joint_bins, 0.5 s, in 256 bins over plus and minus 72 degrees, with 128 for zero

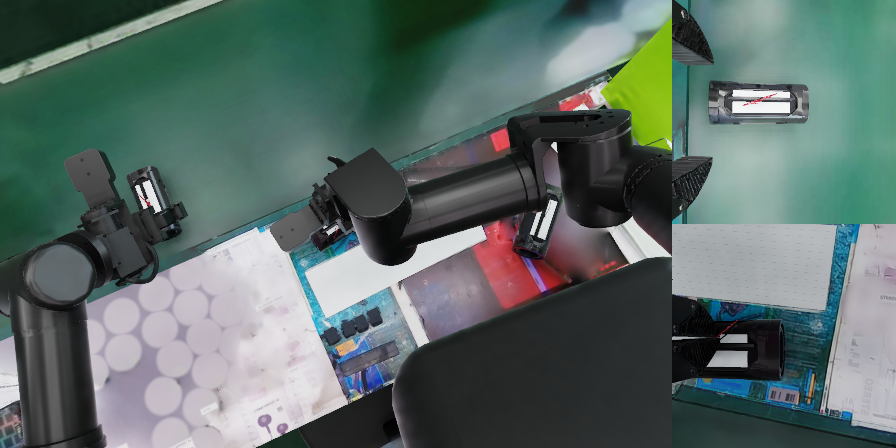R joints -42 -17 87 -95 26 71 63, 330 -27 70, 1 0 -100, 99 13 1, 0. L joints -20 36 -18 -92 78 68 43, 467 284 134, 37 -1 -93, -3 -100 0, 80. Camera 158 75 978, 19 -9 -98, -44 -90 0

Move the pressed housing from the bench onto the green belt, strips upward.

136 114 109 119 116 105 121 118 128 128 128 128 128 128 128 196
